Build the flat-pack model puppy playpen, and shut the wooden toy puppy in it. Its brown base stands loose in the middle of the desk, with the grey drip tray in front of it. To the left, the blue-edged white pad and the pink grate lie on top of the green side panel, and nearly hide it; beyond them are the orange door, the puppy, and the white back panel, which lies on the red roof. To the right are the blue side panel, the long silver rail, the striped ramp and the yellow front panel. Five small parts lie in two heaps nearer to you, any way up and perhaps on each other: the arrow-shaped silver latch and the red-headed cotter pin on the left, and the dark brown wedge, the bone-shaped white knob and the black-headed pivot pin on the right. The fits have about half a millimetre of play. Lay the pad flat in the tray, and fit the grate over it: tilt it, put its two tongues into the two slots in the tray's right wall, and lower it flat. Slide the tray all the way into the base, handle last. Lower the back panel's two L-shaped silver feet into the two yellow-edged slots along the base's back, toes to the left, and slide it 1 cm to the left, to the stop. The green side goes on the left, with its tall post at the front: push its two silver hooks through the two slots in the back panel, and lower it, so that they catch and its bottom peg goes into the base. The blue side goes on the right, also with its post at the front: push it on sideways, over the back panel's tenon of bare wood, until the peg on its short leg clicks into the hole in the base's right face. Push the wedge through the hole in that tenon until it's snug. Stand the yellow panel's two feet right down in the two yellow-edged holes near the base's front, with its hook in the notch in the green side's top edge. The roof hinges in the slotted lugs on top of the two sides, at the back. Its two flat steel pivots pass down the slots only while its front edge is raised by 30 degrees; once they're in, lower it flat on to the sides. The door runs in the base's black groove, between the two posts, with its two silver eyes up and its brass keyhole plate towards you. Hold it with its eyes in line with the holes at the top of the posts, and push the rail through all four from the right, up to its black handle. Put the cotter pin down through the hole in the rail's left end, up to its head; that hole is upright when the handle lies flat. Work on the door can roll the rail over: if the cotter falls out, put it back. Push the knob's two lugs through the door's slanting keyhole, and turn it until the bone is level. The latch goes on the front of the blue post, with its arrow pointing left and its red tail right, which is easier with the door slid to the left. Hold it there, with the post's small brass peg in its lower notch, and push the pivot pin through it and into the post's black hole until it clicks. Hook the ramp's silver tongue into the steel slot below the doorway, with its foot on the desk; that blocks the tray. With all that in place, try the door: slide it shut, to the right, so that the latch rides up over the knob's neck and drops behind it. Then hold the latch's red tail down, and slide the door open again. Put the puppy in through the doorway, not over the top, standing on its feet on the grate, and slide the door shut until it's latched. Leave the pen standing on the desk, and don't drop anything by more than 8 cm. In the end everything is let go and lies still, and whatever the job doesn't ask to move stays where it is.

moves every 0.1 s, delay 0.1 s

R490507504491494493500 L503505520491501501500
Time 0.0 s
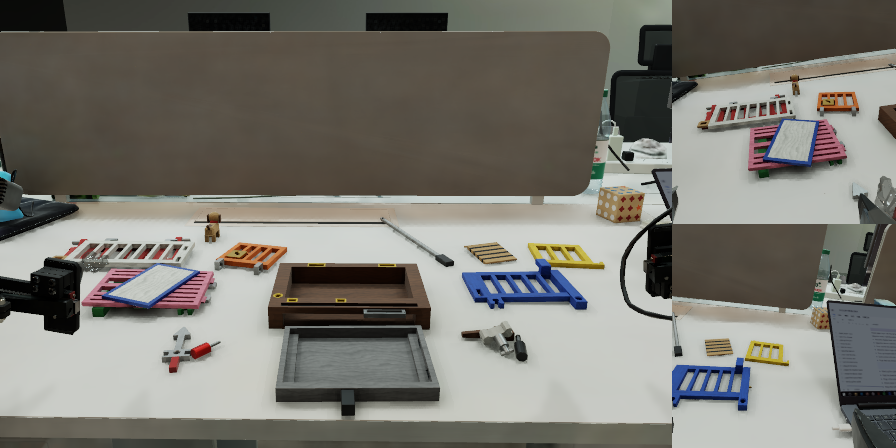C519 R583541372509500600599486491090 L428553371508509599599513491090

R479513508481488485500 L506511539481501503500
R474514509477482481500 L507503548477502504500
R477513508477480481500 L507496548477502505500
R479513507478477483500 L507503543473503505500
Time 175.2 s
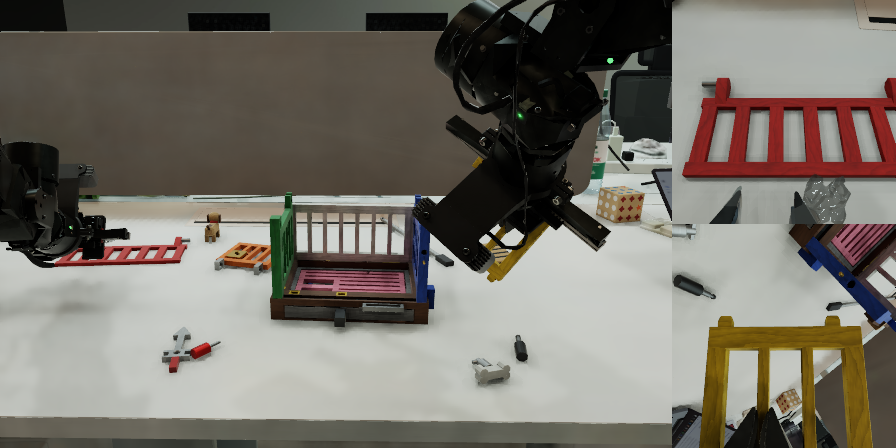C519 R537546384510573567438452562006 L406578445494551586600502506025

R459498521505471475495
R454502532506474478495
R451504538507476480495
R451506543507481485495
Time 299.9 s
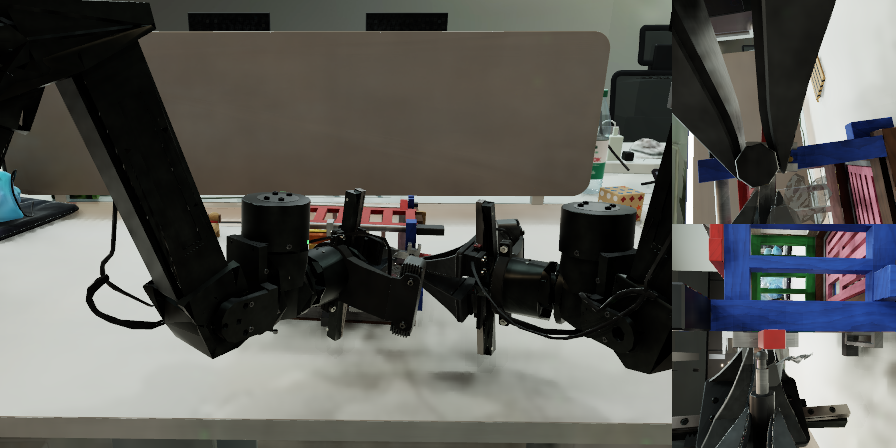C519 R519565396415508552509600499011 L513563405568509573485599502008

R501501502
R501501502
R501501502
R500501503
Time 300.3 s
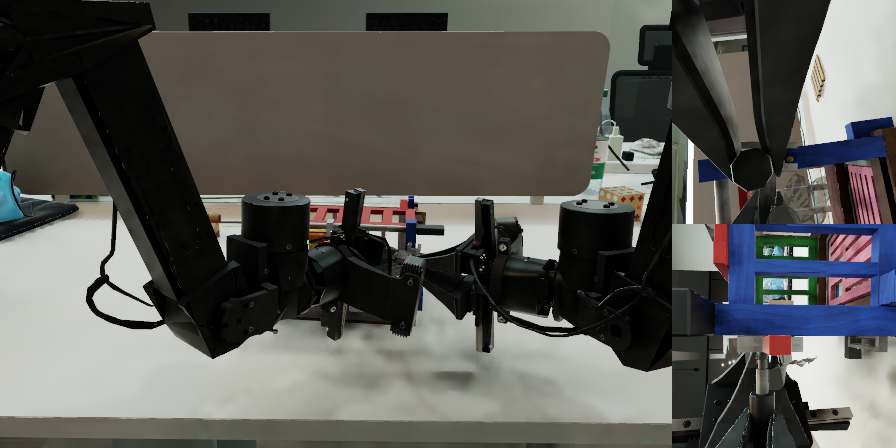C519 R519565396415507552509600500011 L513563405568509573485599502008

R500501503
R500501504
R500502504
R501502504
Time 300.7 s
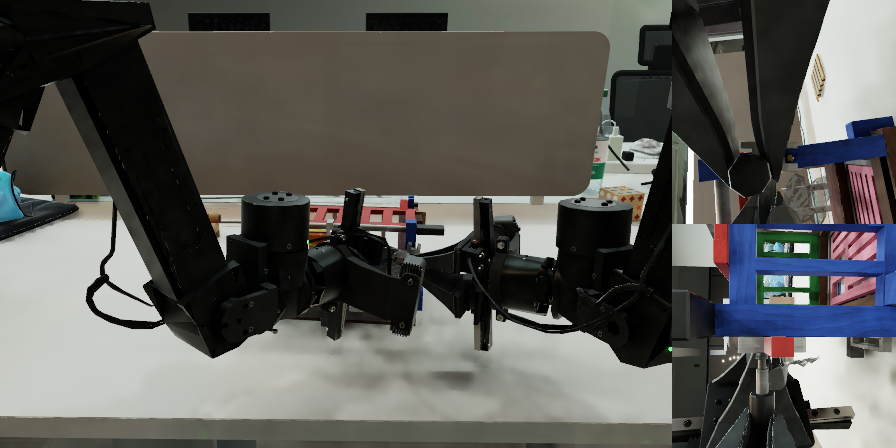C519 R518565397414507550508600500011 L513563405567509573486599502008

R502503504
R503502505
R503501506
R503500508
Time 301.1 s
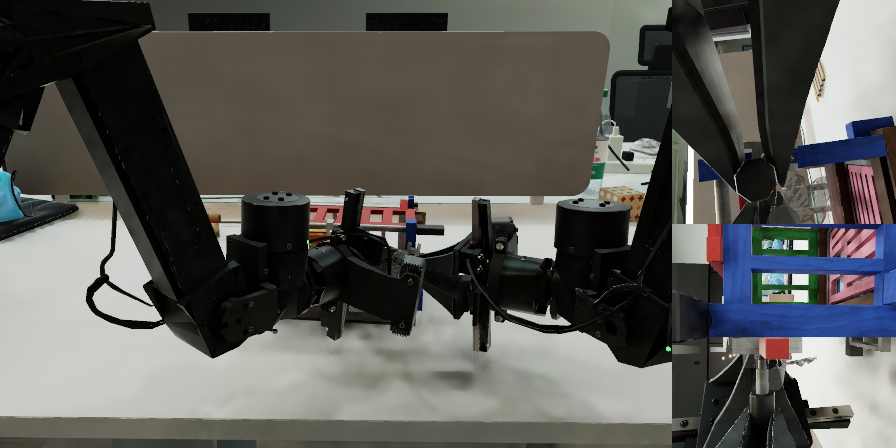C519 R518565397413508549508600499011 L513563405567509573486599502008

R504500510
R505500512500503500490
R506500514500504500490
R507500515500505500490
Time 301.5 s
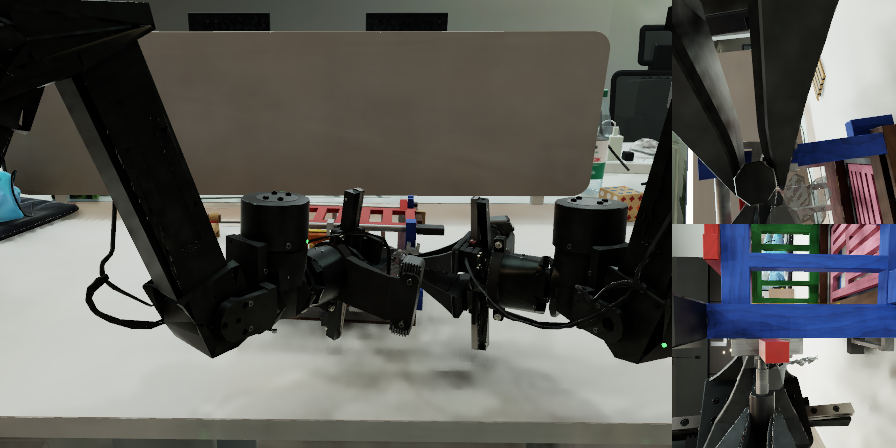C519 R518565397412508547508600499011 L513563406567509573486599501008

R507500516500506499490
R500500500500500500490 L501500498
L501500498
L501500498
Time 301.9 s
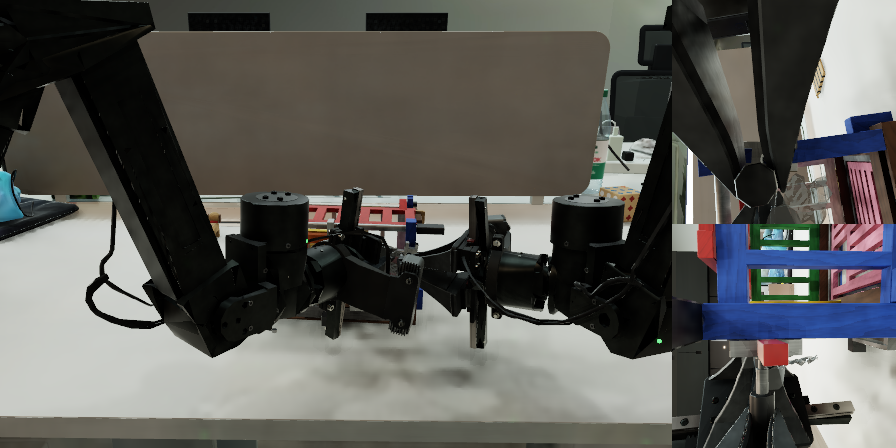C519 R517565397411508544508600499011 L512563406567509574485599501008

R501499502
R501499502
R501499503 L501499500
R501499503 L502499501
R501499502 L502499502
L503499502
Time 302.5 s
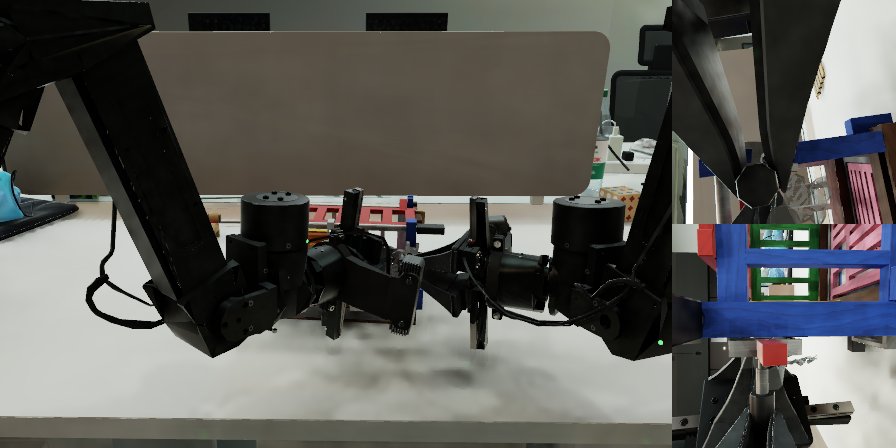C519 R517565397411508545508600499011 L513563406567509574486599501008

L502500501
L502500501
hold
hold
hold
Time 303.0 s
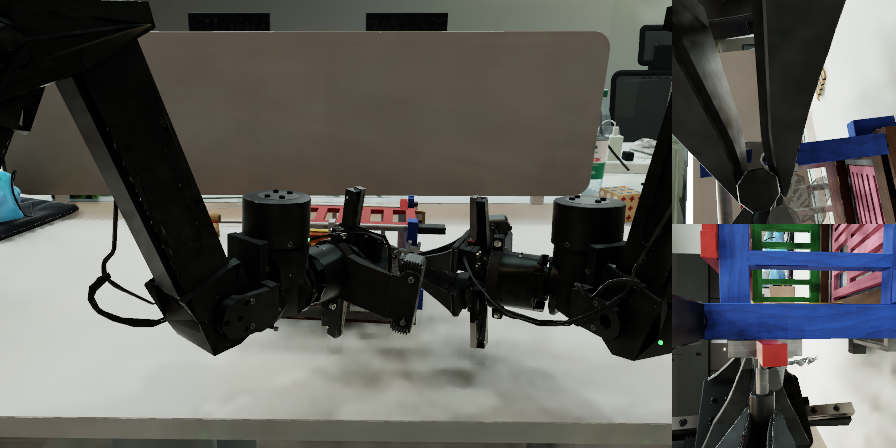C519 R517565397411507545508600499011 L513563406567509573485599501008

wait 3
R503500501500502500490
R506501501501505499490
R507500502501507499490
R505499502501505499490
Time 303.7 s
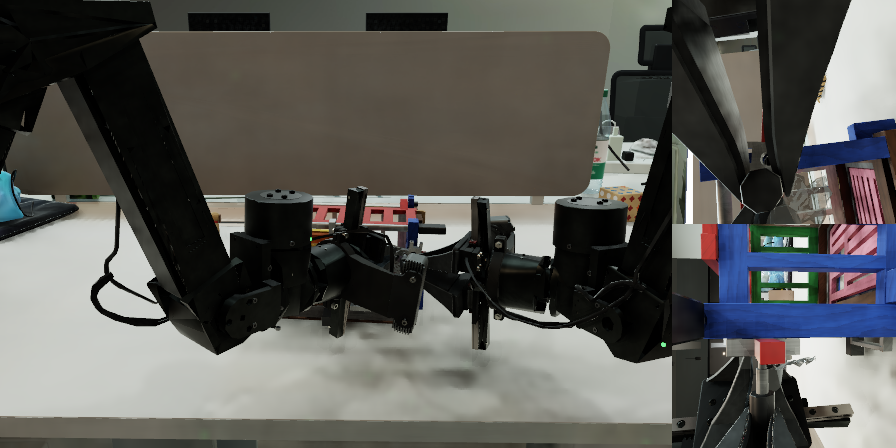C519 R518565397413508548508600499011 L514563406568509573485599501008

R504498502501503500490
R503499502 L498500501
R502499503
R502500503
R503500503
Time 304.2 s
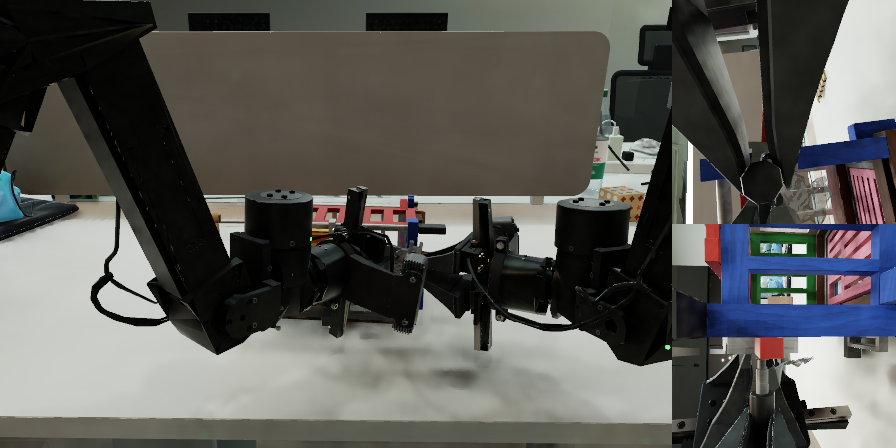C519 R519565397414508550509600499011 L514563406568509573485599501008

R504500504
R504499504
R503499505
R503498505
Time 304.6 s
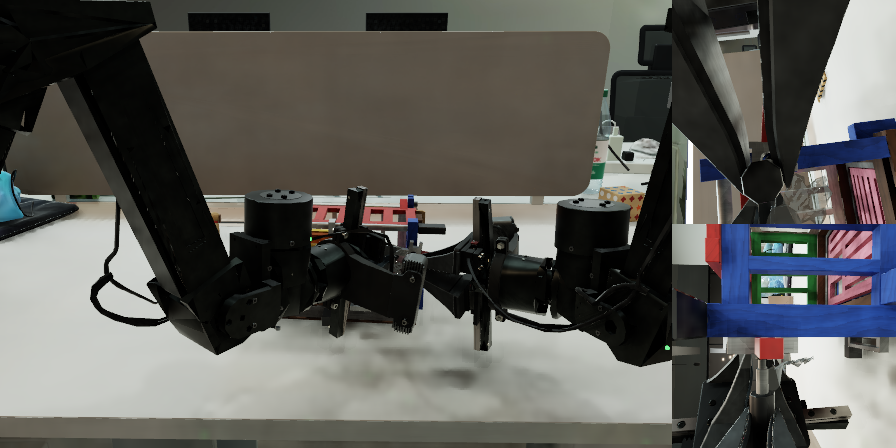C519 R519565397413508550508600499011 L514562406568509573486599501008

R503499505
R503500506
R503500506
R504500506
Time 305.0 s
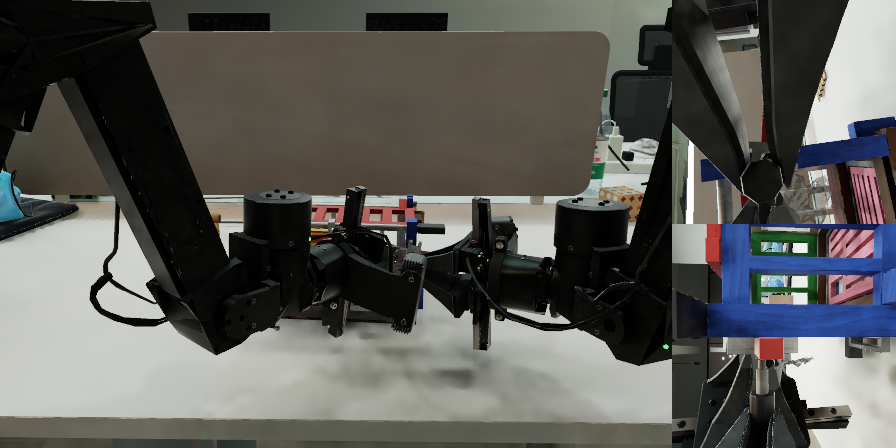C519 R518565398413508549508600499011 L513562406567509573486599502008

R505500506
R504499507
R505499509
R505499511501503500490
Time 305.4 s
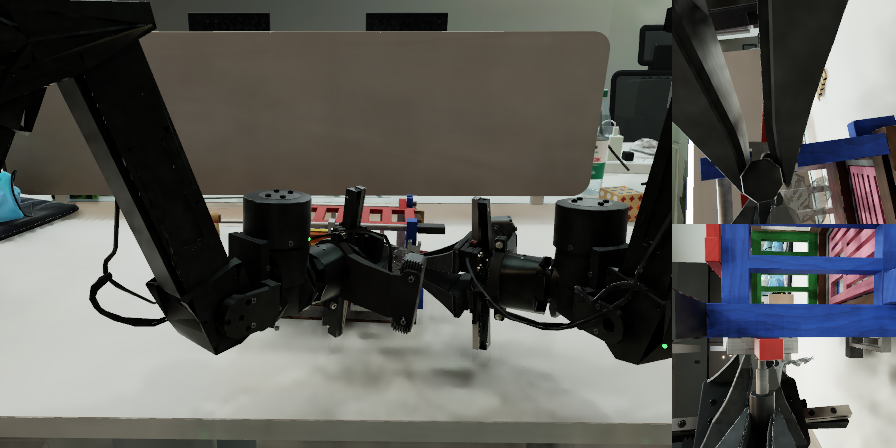C519 R518565398413508548508600499011 L513562407567509574486599502008

R506499512501503500490
R507499514501504499490 L502501498
R507499515501505499490 L502501498
R508499517501506499490 L502500498
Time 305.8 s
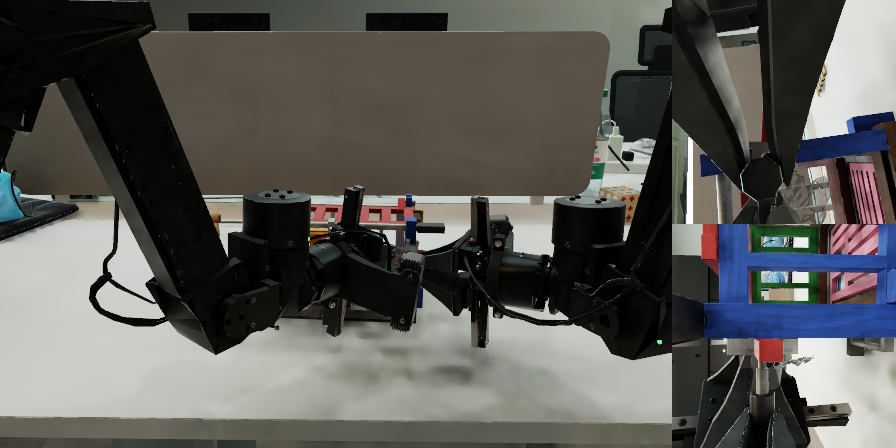C519 R518565398411508546508600499011 L513562407566509574485599501008

R509499516501507500490 L503500497
R500500500500500500490 L504501496
L504501496
L504500496
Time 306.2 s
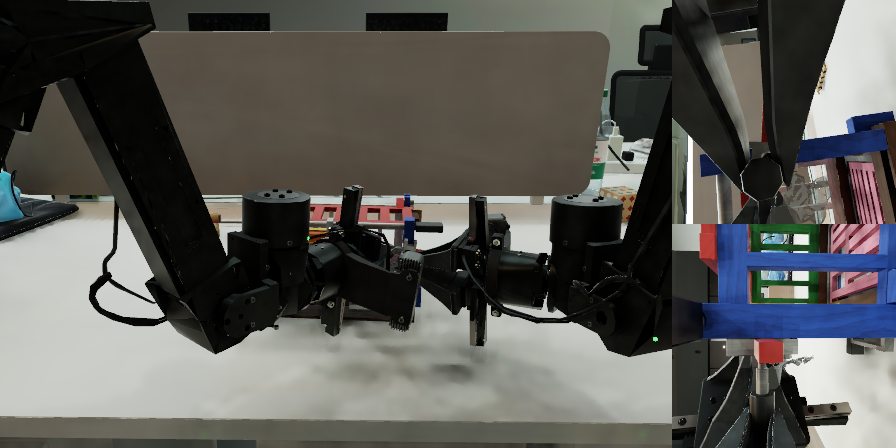C519 R517565399411508544508600499011 L512563407566509575485599501008

L504500496
L504500498
L504500501500501499493
L504500502
L503500503
L501500503
L500500503
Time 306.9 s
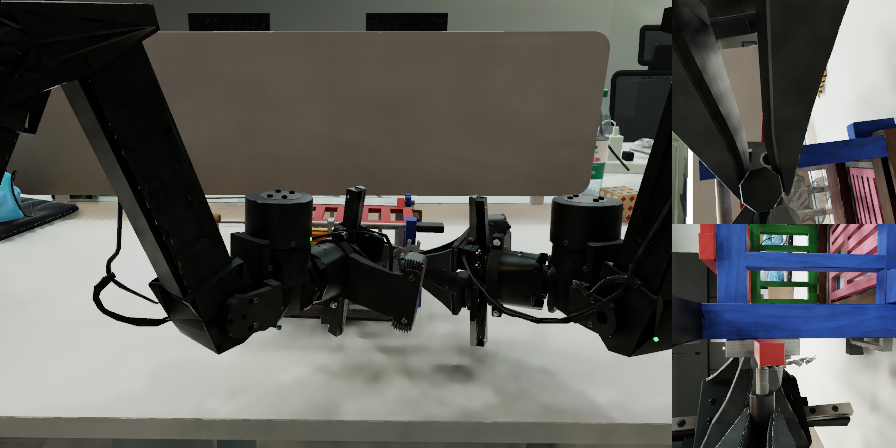C519 R517565399411508545508600499011 L513563408567509574486599502008

L500499503
L500500503
L500500503
L499499503
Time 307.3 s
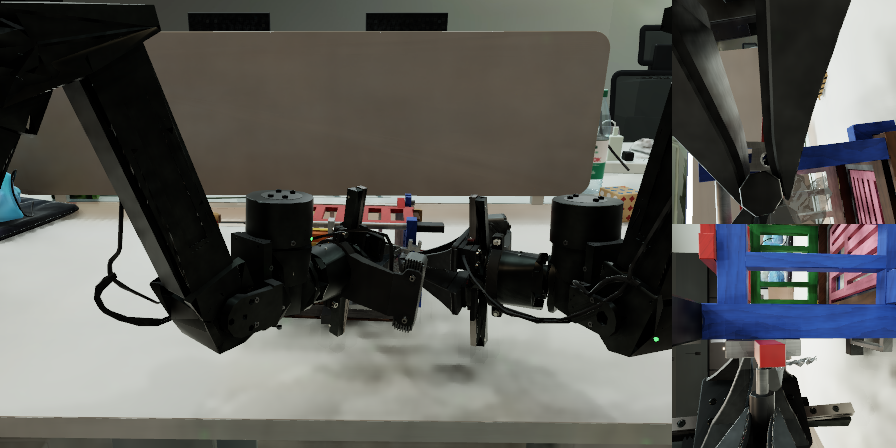C519 R518565399411508545508600499011 L514563408567508574486599502008

L498499503
L498500502
L498500502
L498500502
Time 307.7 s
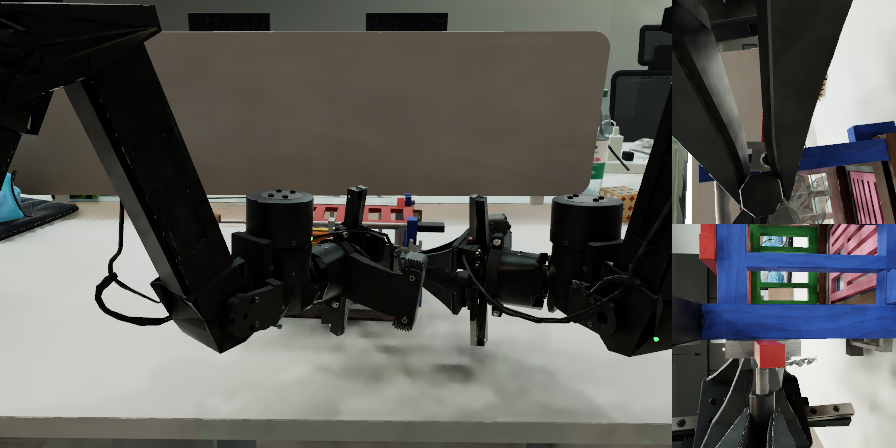C519 R518565399411508545508600499011 L514563408567508573486599501008

L498499502
L498499502
L498500502
L498500502
L498500502
L499499501
hold
R501500499500501500490
R503500498501502500490
R505500498501504500490
R505500497501504499490
R502500497
R500501498
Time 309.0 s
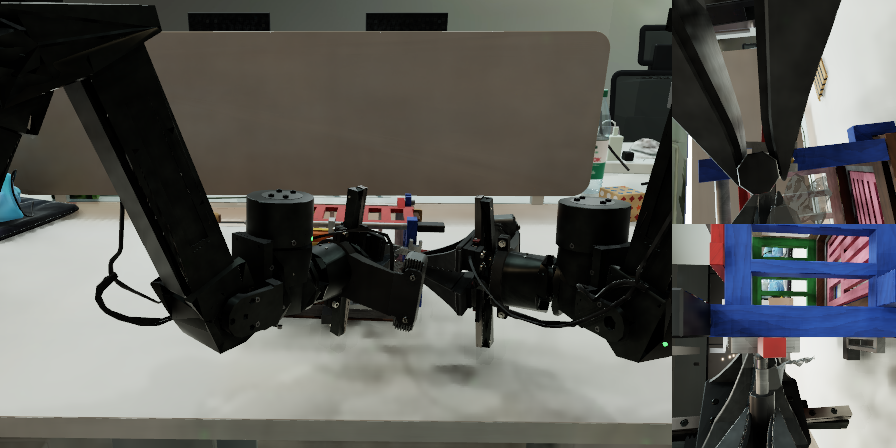C519 R519565399414508550509600500011 L514563408567508574486599501008

R499501498
R499501498
R499502498
R499502498
R499501498
R499501498
R499501498
hold
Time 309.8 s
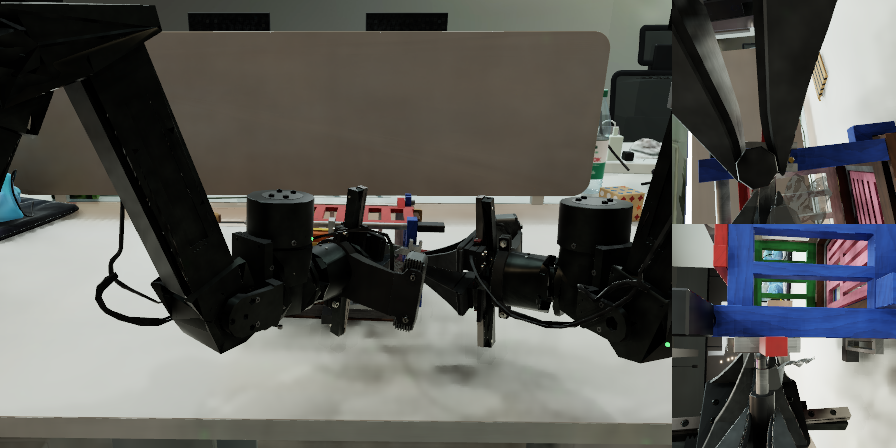C519 R520565399414508551509600500011 L514563408567508574486599501008

hold
hold
hold
R499500500499498501490
R498500500499497501490
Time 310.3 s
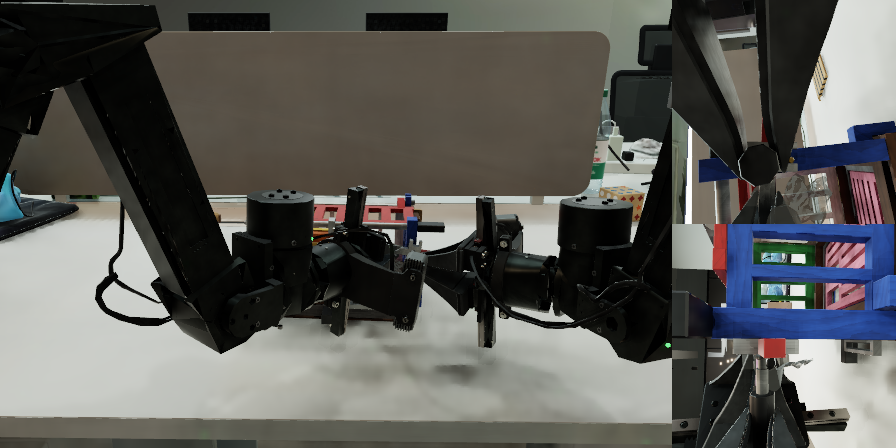C519 R520565399414508551509600500011 L514563408567508574486599501008

hold
hold
R499502501
R499502502
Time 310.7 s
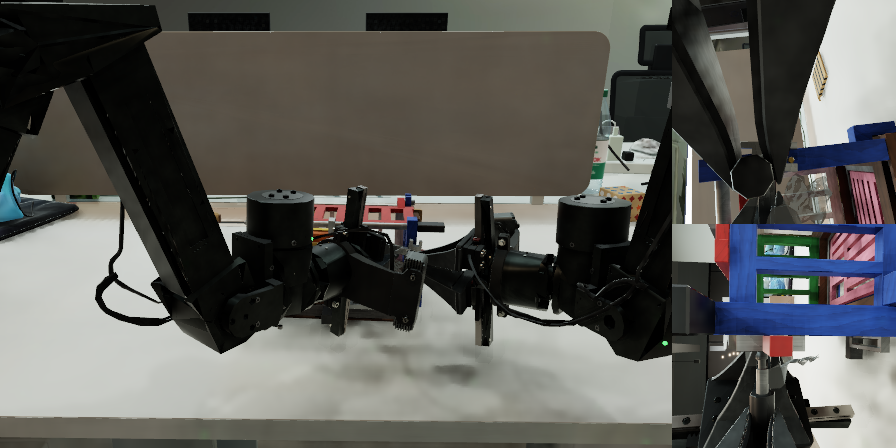C519 R519565399413507549509600500011 L514563408567508574486599501008

R500502502
R501502502
R502501502
R502499502
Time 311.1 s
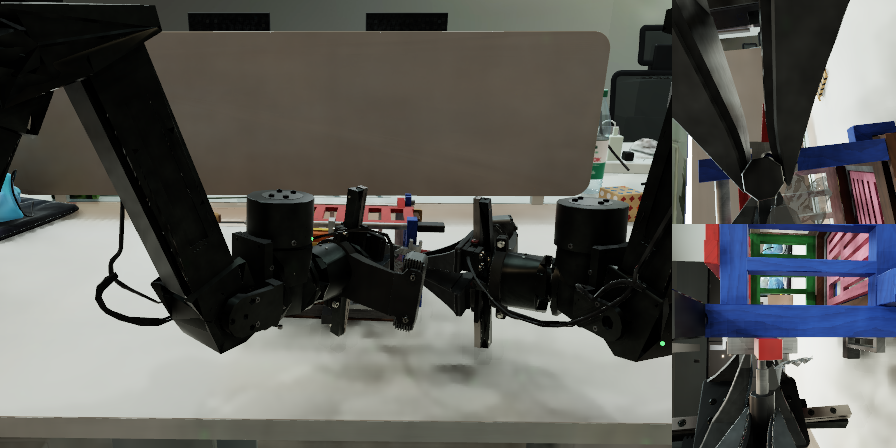C519 R519566399413508548509600499011 L514563408567508574486599501008

R501498503
R500498503
R500498504
R499499504
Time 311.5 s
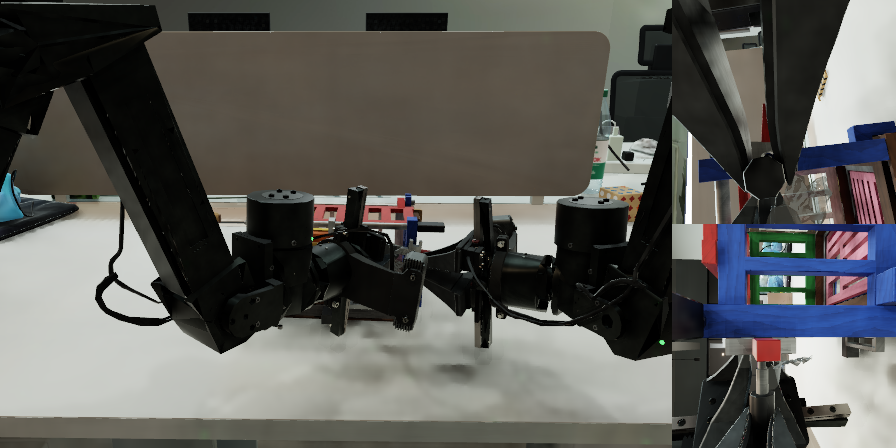C519 R519566399412508547509600499011 L514563408567508574486599501008

R500499504
R502500505
R502499505
R502498505
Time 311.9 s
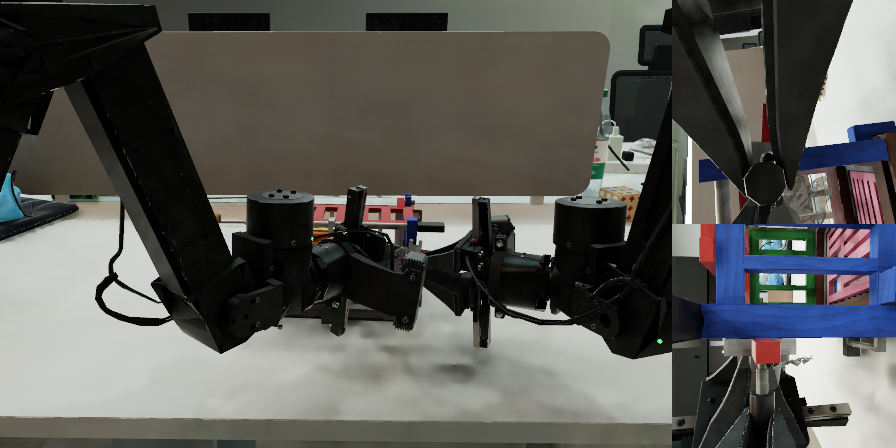C519 R518566399412508546508600499011 L514563408567508574486599501008

R502498507
R503498509
R503498511
R504498512501503500490
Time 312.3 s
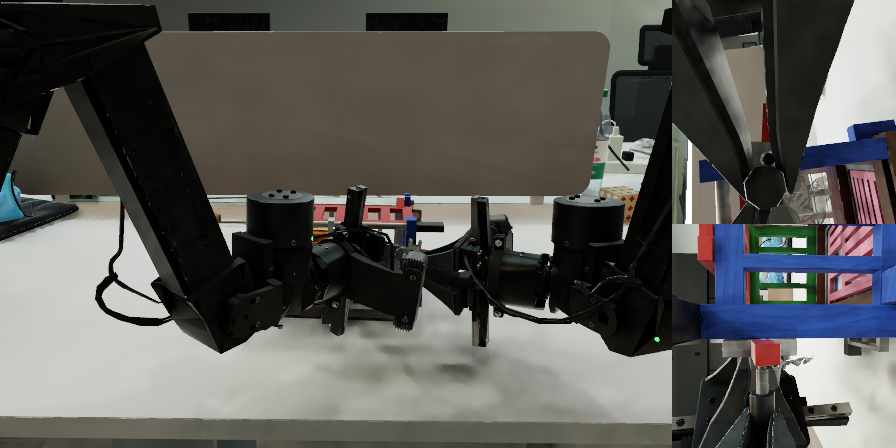C519 R518566399411508545508600499011 L514563408567508574486599501008

R505498514501504500490
R506498515501505500490
R506498514501506500490
R507499513501507500490 L502501498
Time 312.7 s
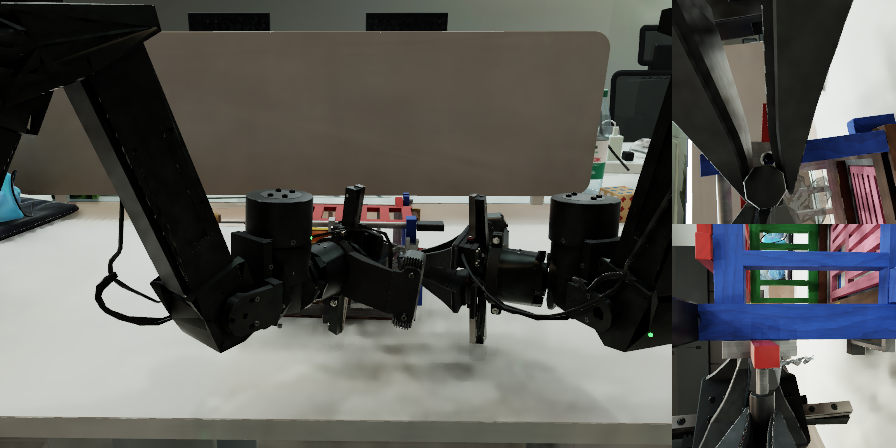C519 R517566400410508542508600499011 L513563409566508575486599501008

R507499513501507500490 L502501498
R507498513501507500490 L502501498
R507498513501507500490 L502501498
R507499513501507500490 L502501498
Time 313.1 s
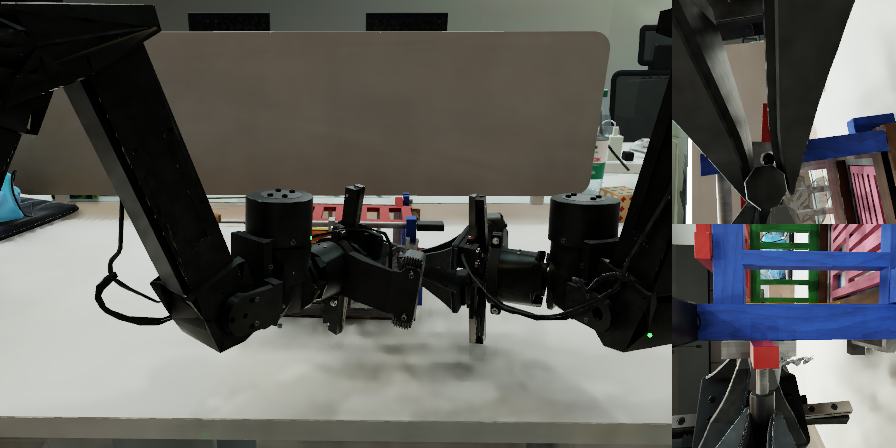C519 R517566400409507542508600499011 L513563409566508575486599501008

R507499513501507500490 L502501498
R507498513501508500490 L501500499
R507498513501508499490 L501501498
R507498513500508499490 L501501498
R508499513500508499490 L501500498
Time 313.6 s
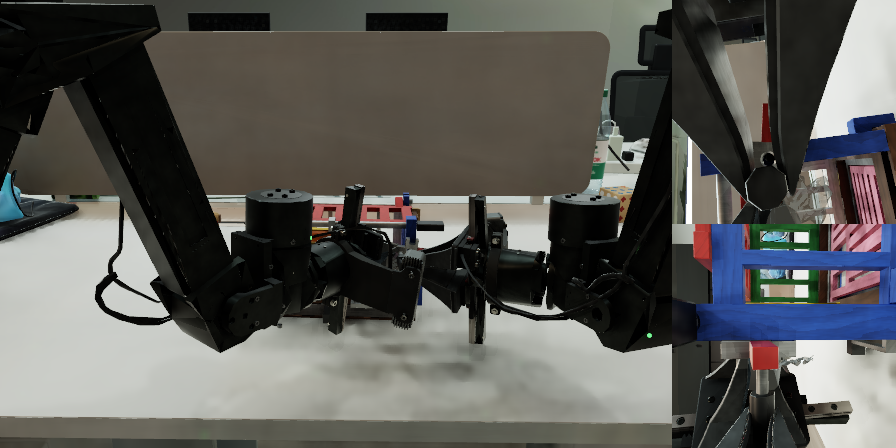C519 R517566400409507542508600500011 L513563409566508575486599501008

R507499513501508500490 L501500499
R507499513501507500490 L501501499
R507498513501508500490 L501501499
R500500500500500500490 L502500499
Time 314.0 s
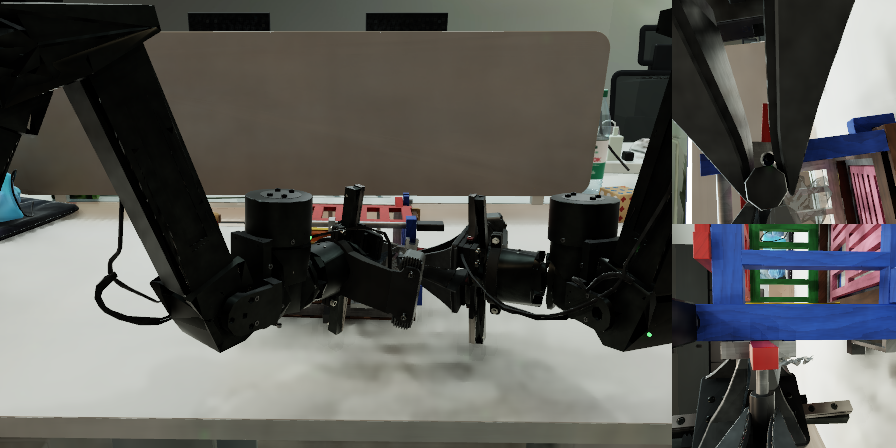C519 R517566400409507542508600499011 L513563409566508575486599501008

L501500499
hold
hold
hold
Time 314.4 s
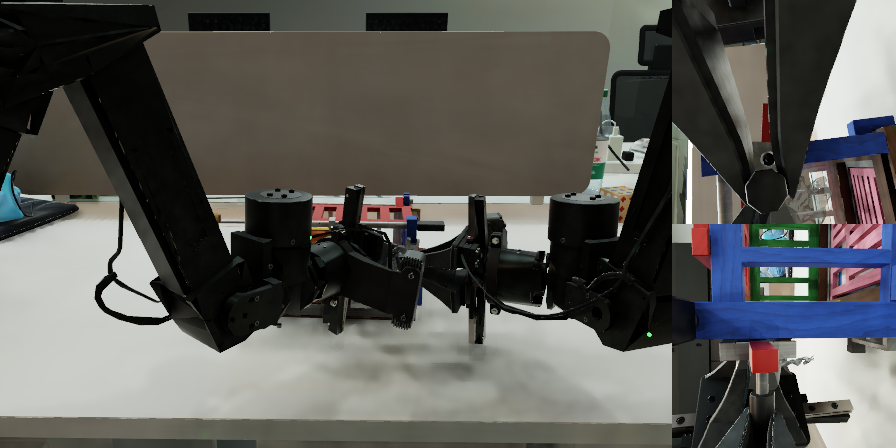C519 R517566400409507541508600499011 L513563409566508574486599501008

L501500500500498500493
L503500501
L503500502
L503501502500498500493
L502501502
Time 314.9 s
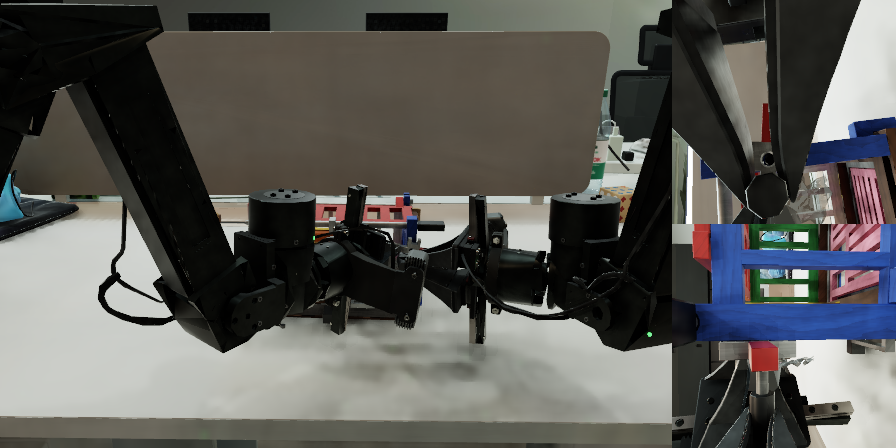C519 R517566400409507542508600499011 L514563409565508575486599501008

L501500502
hold
hold
hold
hold
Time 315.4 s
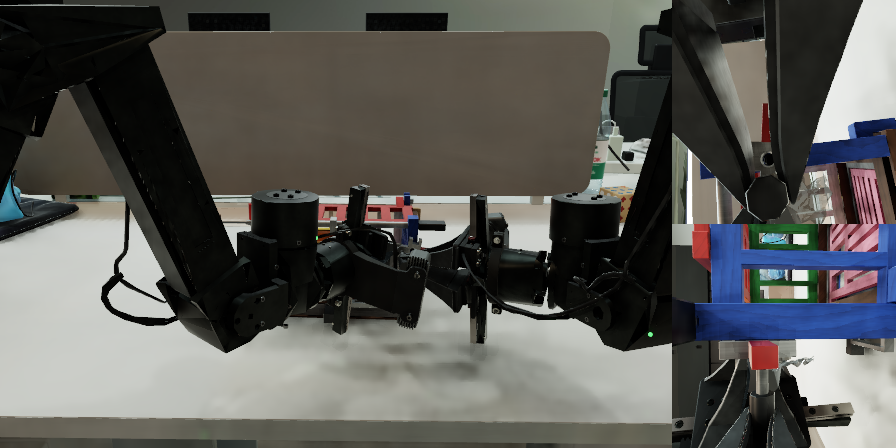C519 R518566400410508542508600499011 L514563409565508576486599501008

hold
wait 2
R501500499
R503499499501502500490
R503499498
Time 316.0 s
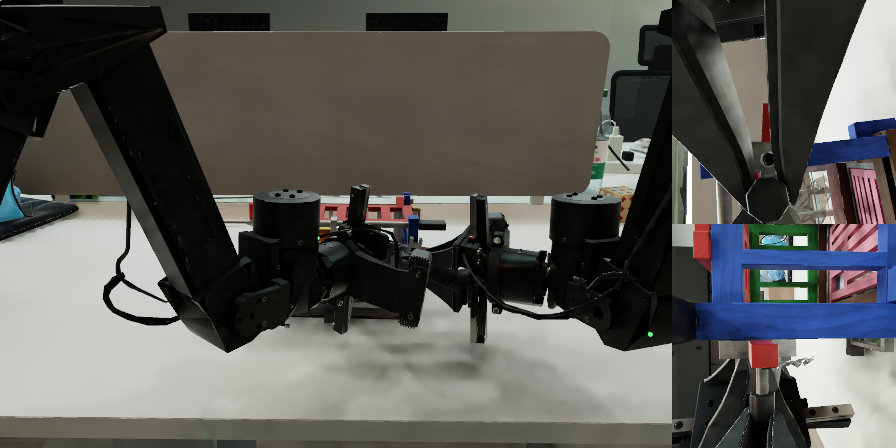C519 R518566401410508543508600499011 L514563409565508576486599501008

R504499497501503500490
R504498497501503499490
R505498497 L498500501
R505498496501502500490 L498500501
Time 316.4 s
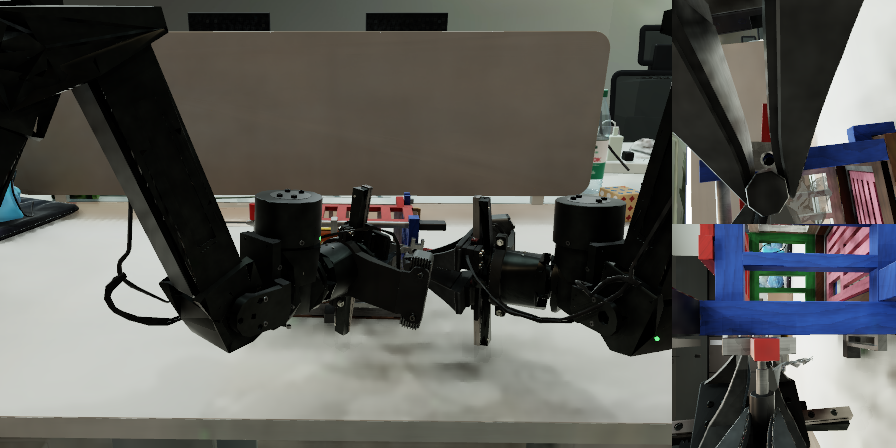C519 R519566400412508546508600499011 L515563409565508576486599501008

R505499496 L498500501
R503498496 L498500501
R501498496
R500498496
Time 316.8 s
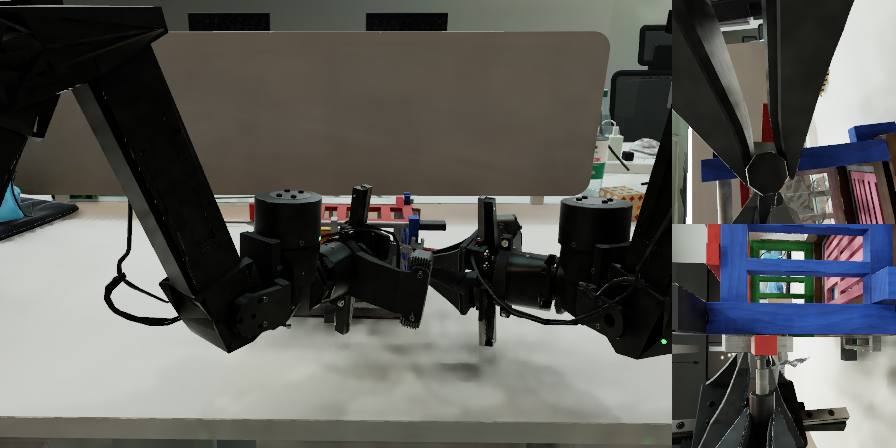C519 R520566400413508549509600499011 L515563409565508576486599501008

R500498496
R500498497
R499499496
R498500496 L499500502
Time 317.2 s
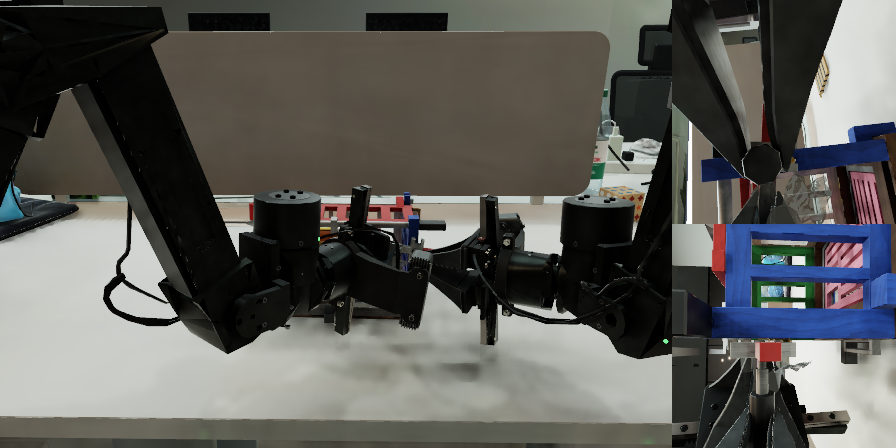C519 R521565401414508550509600500011 L514563409565508575486599501008

R498500497
R498500498
R499500498
hold
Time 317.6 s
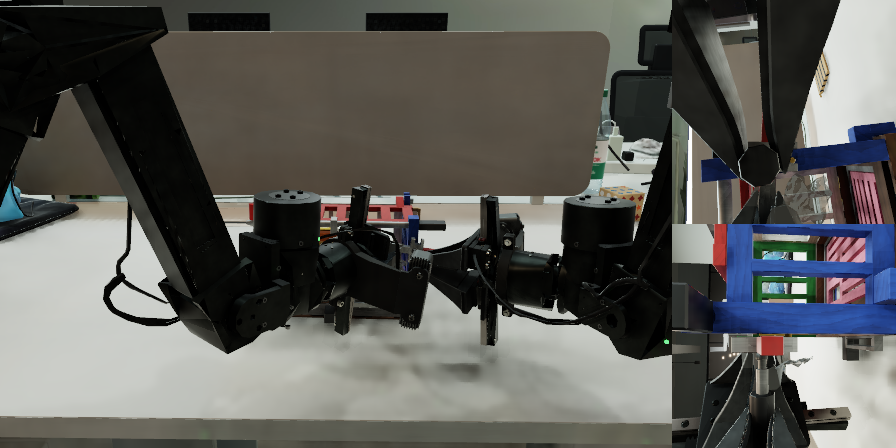C519 R521565400413507549508600500011 L514563409565508575486599501008

hold
hold
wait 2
R500500500500499499490
R500499500499497499490
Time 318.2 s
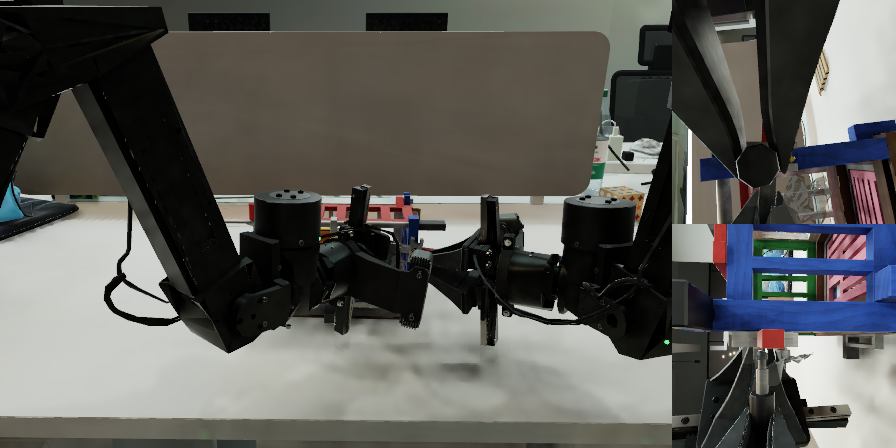C519 R521565400413507548508600500011 L514563409565508576486599501008

hold
R500500500
R500501501
R499500502
